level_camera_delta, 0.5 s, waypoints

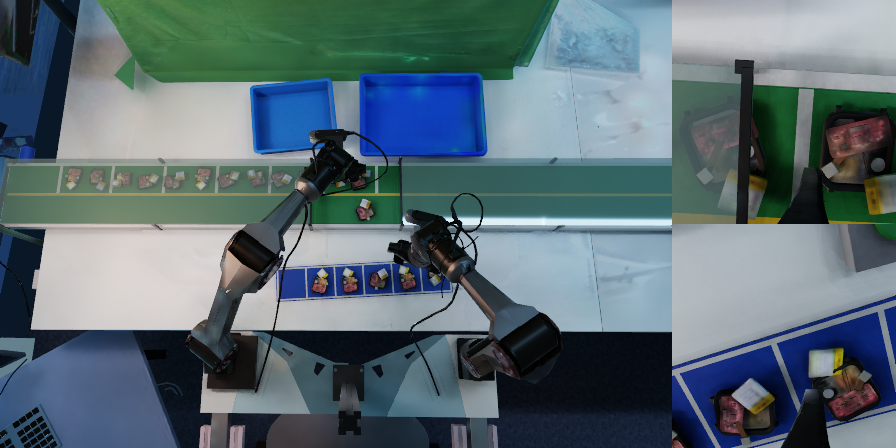R 164 1139 193, 1 100 -2, 97 -1 -26, 57. L -24 1154 415, 0 98 21, 100 -1 4, 56. Camera 1231, -2 97 24, 100 2 0

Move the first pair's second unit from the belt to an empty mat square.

R500500500500500500499 L495534510497503502499
